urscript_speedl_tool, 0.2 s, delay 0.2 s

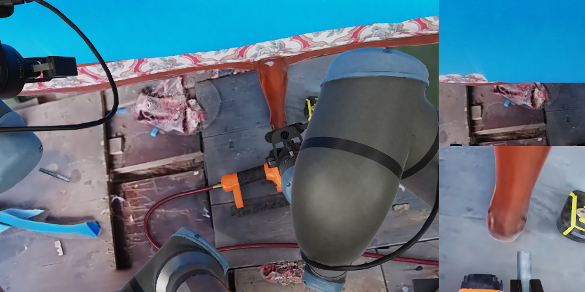R -13 1088 421, -6 79 61, 97 -10 23, 9. L -383 575 374, -1 87 49, 100 0 3, 87. Camera 1228, -16 92 37, 98 18 0

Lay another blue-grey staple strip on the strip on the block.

speedl(in_tool([-0.129, 0.109, 0.120, 0.29, -0.33, -0.24]), a=5) # right
rq_move(255) # right
speedl(in_tool([0.000, 0.000, 0.000, 0.00, 0.00, 0.00]), a=5) # left
rq_move(1) # left
